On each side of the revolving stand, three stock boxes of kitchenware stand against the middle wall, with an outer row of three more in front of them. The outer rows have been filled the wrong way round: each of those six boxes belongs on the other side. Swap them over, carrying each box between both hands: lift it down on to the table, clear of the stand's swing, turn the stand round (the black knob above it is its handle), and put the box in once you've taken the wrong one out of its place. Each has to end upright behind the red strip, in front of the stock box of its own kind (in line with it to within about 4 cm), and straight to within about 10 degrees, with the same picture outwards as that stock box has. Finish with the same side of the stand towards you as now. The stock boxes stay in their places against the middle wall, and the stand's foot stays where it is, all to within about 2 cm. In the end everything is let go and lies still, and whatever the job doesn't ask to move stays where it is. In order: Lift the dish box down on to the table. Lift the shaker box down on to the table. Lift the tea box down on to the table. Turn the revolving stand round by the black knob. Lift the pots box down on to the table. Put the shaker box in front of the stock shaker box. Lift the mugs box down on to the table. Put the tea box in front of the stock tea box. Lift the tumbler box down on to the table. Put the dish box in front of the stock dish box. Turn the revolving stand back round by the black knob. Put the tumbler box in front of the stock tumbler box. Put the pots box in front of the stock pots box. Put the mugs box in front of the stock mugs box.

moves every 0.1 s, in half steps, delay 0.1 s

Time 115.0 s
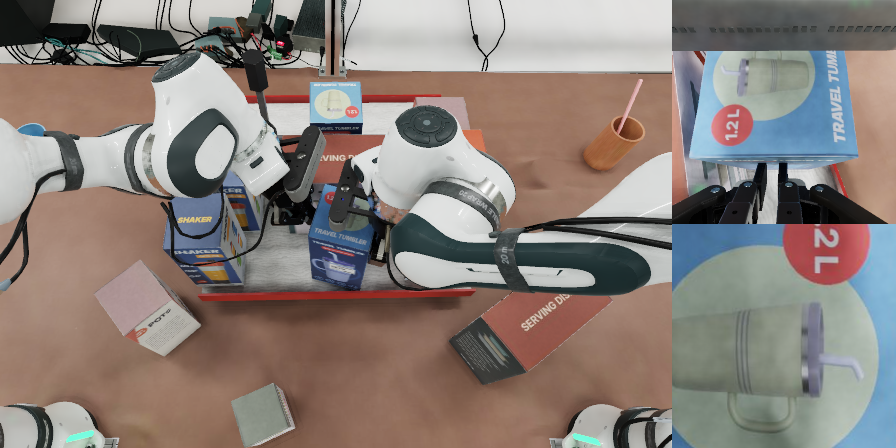C563 R526685330493600500526502596053e615563266 L497675339546588485473498404014e394564271

R428464519510502518500 L550478472498502486500
R426446519510502520500 L548462474498502490500
R426430519510502520500 L548444474500502490500
R426412513508502520500 L548426470500502492500
R428396507508502520500 L548410464500502492500
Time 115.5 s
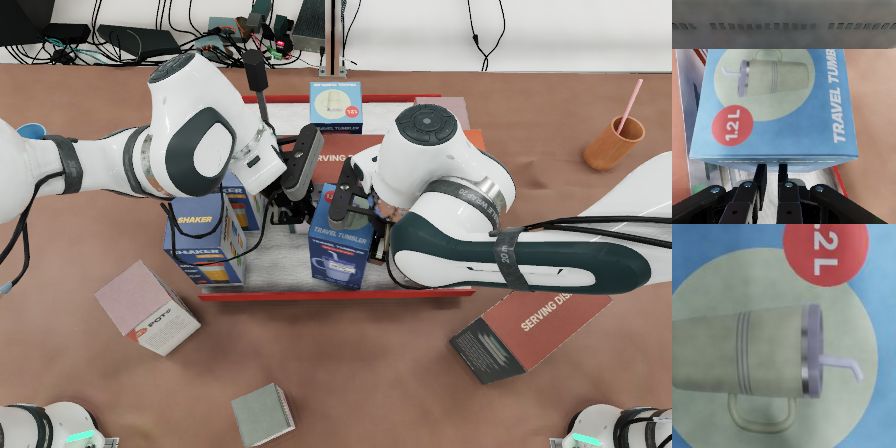C563 R525683331492600500526502596053e615563265 L497674340547587485473498404014e393563270

R436386487508502520500 L541402444500502496500
R444384467510504520500 L535398426502502500500
R447390437510506520500 L533406402504502504500
R451398414508506520500 L531416384504502506500
R457416386508506522500 L537432356
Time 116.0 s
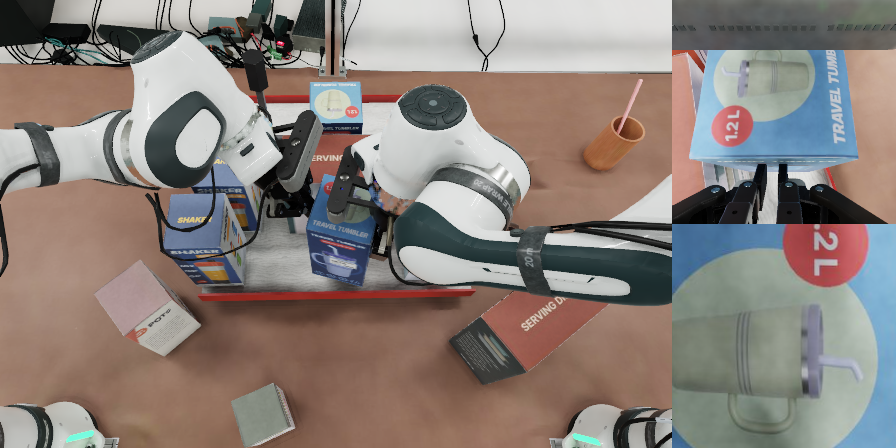C563 R526671326494600502528500596053e619560257 L497662335546588486472500404014e389561263

R465430366510506522500 L542446338
R475446348510508522500 L552462321502502500500
R484454338510508524500 L562472311
R498464334510508524500 L582488311500502498500
R508472336510508526500 L598500313500502494500
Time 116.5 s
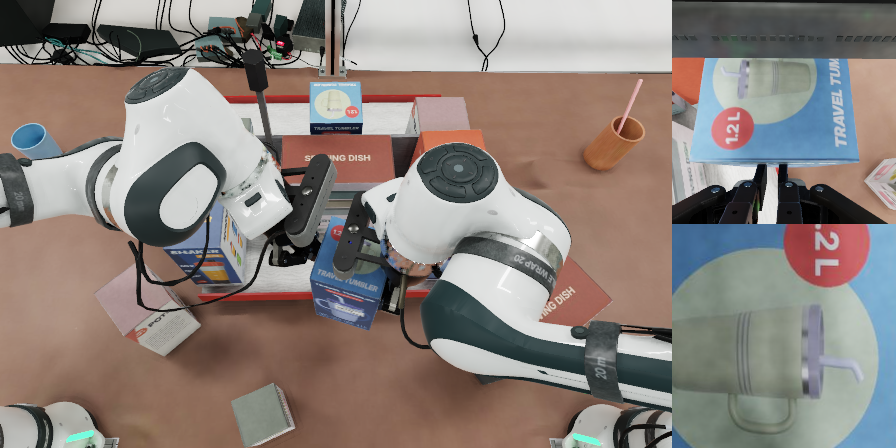C563 R531669295495600501531501595053e631558238 L502659305542590484468498405014e385558251

R518484344512508526500 L612512321500502492500
R523494352512508528500 L618520327500502490500
R523508364512508528500 L626526337498500490500
R523518374510510528500 L634532345498500488500
R517530394510508526500 L631540363498500486500
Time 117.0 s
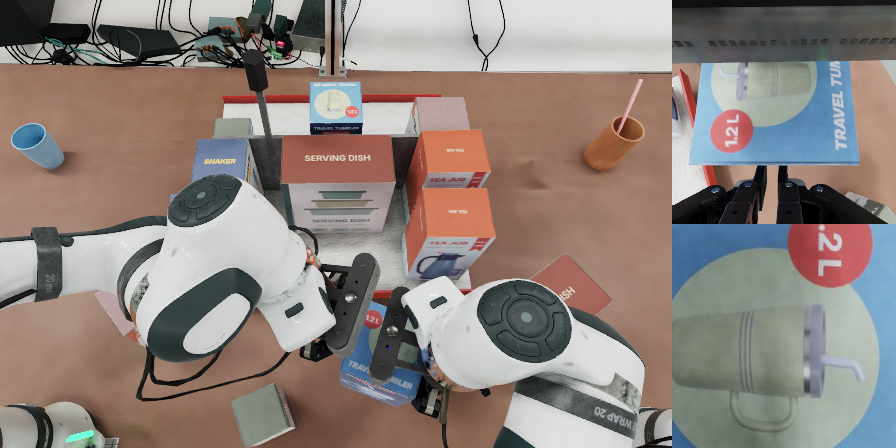C563 R542676266495600501534501594053e644560224 L514666277540590482464498407014e388559249

R511538410508508526500 L627544379498498486500
R493546434506508524500 L609544405500498486500
R480548450502506524500 L597542425502498488500
R468538484504506524500 L582532453502498488500
R458528508506504524500 L570526471504496490500
